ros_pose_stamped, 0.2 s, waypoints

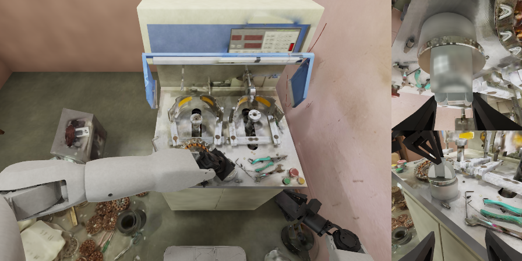R 329 -264 92, 70 69 -19, 71 -71 2, 53. L 457 -64 104, 35 -44 -82, 78 62 0, 37. Base. Head 0 58. Camera 160 60 834, 53 0 -85, 0 -100 0
right_pose: {position: {x: 0.3293, y: -0.2641, z: 0.0924}, orientation: {x: -0.710, y: -0.302, z: -0.591, w: 0.235}}
right_gripper: {position: 0.0530}
left_pose: {position: {x: 0.4573, y: -0.0641, z: 0.1039}, orientation: {x: 0.414, y: 0.860, z: -0.128, w: 0.268}}
left_gripper: {position: 0.0370}
base: {forward: 0.0000, left: 0.0000, turn_left: 0.000}
head: {pan: 0.000, tilt: 1.010}

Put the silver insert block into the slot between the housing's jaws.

right_pose: {position: {x: 0.3293, y: -0.2642, z: 0.0924}, orientation: {x: -0.710, y: -0.302, z: -0.591, w: 0.235}}
right_gripper: {position: 0.0536}
left_pose: {position: {x: 0.4573, y: -0.0641, z: 0.1034}, orientation: {x: 0.414, y: 0.861, z: -0.127, w: 0.268}}
left_gripper: {position: 0.0702}
